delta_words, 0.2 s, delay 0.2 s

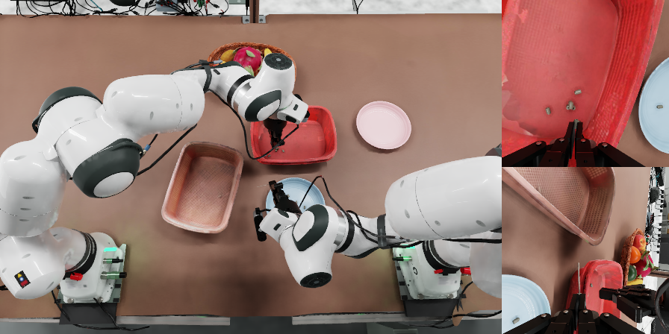R 66 914 280, -22 58 79, -16 -82 55, 4. L 77 964 444, 5 98 -18, 28 -18 -94, 5. Camera 1049, 0 94 35, 100 0 0

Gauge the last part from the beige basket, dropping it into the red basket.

R up 1 near 2 tipnear 1 cw 2 tipleft 3 close 4 L right 6 down 14 away 12 tipaway 3 tipleft 1 open 16
